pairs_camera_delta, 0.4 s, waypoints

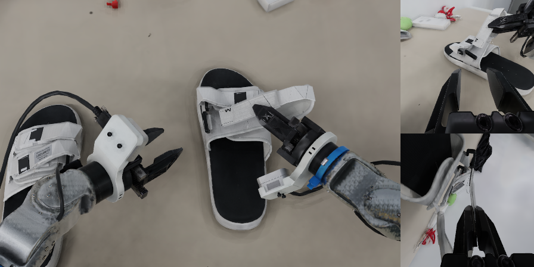R 86 -33 646, -67 -58 47, -44 -20 -88, 2. L -45 14 631, 72 -39 58, 65 67 -35, 34. Camera 661, 0 -45 -89

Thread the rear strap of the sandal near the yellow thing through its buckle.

R: position x=-3 y=+2 z=-1 rotation rx=+1.4 ry=+1.7 rz=-0.4 grip=-2 | L: position x=+0 y=+0 z=+0 grip=+1
